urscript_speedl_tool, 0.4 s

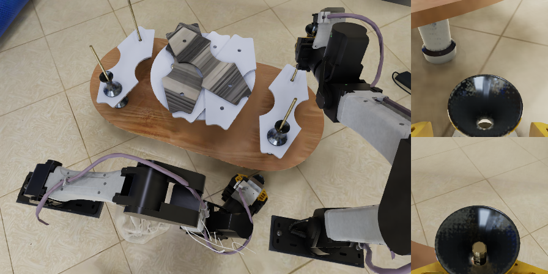R 245 537 493, 0 39 92, 100 0 0, 19. L 131 829 220, 61 32 72, 76 0 -65, 56. Camera 875, -1 91 41, 100 1 0

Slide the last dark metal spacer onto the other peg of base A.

speedl(in_tool([-0.113, 0.000, 0.054, 0.01, 0.01, -0.01]), a=5) # right
rq_move(216) # right
speedl(in_tool([-0.011, -0.001, 0.022, 0.00, 0.00, 0.00]), a=5) # left
rq_move(103) # left
